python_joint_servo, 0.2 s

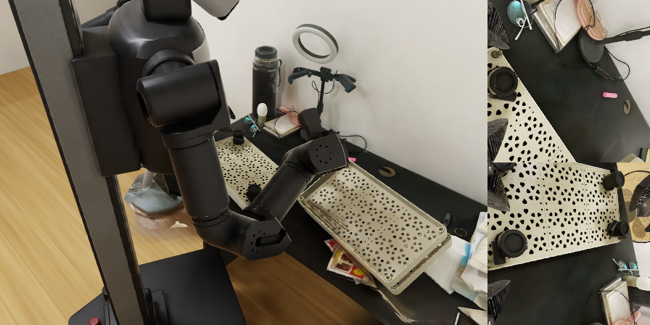R joints -12 -18 29 -110 27 31 84, 354 22 110, -8 70 -71, 99 11 0, 78. L joints 59 20 29 -139 18 27 -27, 263 318 107, 72 -30 -63, -39 -92 0, 78. Camera -92 -861 886, 25 75 -61, 95 -32 0
right.servo_j([-0.213, -0.314, 0.499, -1.927, 0.467, 0.537, 1.458])
right.gripper.move(0.078)
left.servo_j([1.037, 0.345, 0.499, -2.424, 0.315, 0.464, -0.470])
left.gripper.move(0.078)

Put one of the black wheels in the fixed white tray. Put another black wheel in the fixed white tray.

right.servo_j([-0.227, -0.314, 0.533, -1.880, 0.441, 0.518, 1.419])
right.gripper.move(0.071)
left.servo_j([1.006, 0.354, 0.462, -2.385, 0.297, 0.452, -0.459])
left.gripper.move(0.070)
